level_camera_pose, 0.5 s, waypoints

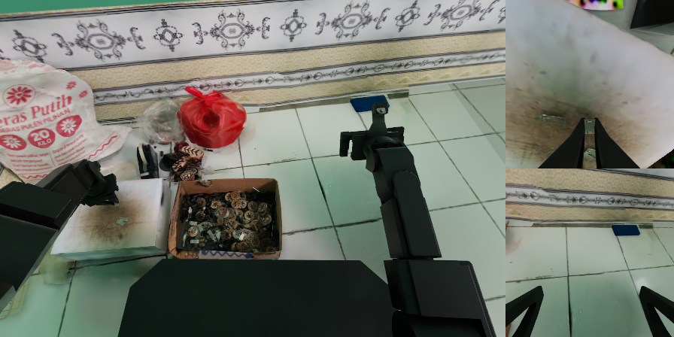R 305 483 391, 10 52 85, 99 -17 -1, 99. L -453 699 282, 6 100 -6, 88 -2 47, 9. Base. Camera 835, 1 86 50, 100 -1 0
R576621348510552585599483499099 L387675321506600494588498547009 B500500500

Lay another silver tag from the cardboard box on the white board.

L387675320505600494589499546008
